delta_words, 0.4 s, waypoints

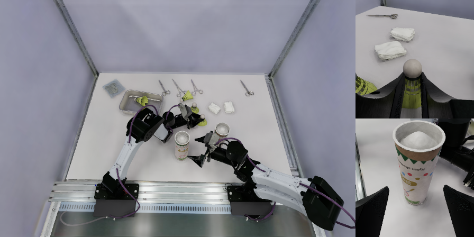R 66 813 336, -91 12 41, 41 -3 91, 84. L 121 910 556, 95 -11 30, 30 -3 -95, 20. Camera 963, -1 86 52, 100 1 0

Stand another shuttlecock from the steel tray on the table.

R right 0 open 1 L right 1 up 3 tipaway 1 open 41
